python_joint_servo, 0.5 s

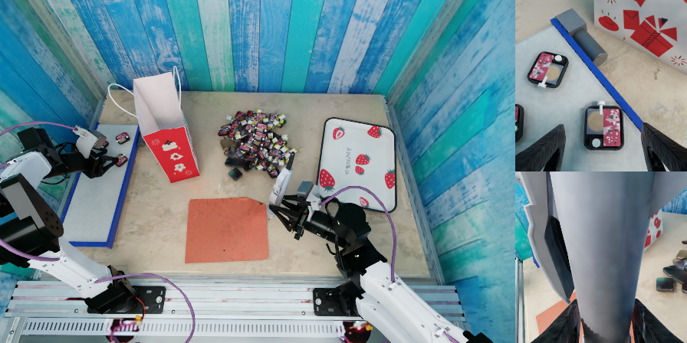R joints 26 46 12 27 -36 9, 213 -94 194, 47 88 -10, 85 -48 -22, 32. L joints 32 106 71 -32 44 59, 404 421 92, 60 -45 -66, -58 -81 1, 53. Camera -45 -38 839, 47 -1 -88, 1 -100 2
right.servo_j([0.450, 0.803, 0.214, 0.471, -0.626, 0.154])
right.gripper.move(0.032)
left.servo_j([0.561, 1.848, 1.238, -0.561, 0.776, 1.024])
left.gripper.move(0.053)

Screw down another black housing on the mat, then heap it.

right.gripper.move(0.000)
left.servo_j([0.565, 1.878, 1.237, -0.534, 0.832, 1.042])
left.gripper.move(0.054)
